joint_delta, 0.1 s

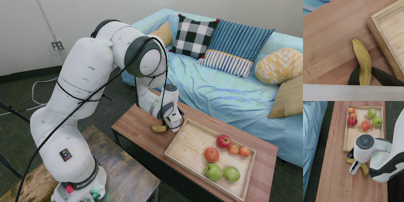R joints -10 38 1 -132 -6 172 68, 488 -63 16, 0 0 -100, -42 -91 0, 32. Camera -19 -361 875, 53 44 -73, 63 -78 -1

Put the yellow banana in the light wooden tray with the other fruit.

R496485504495506486499497
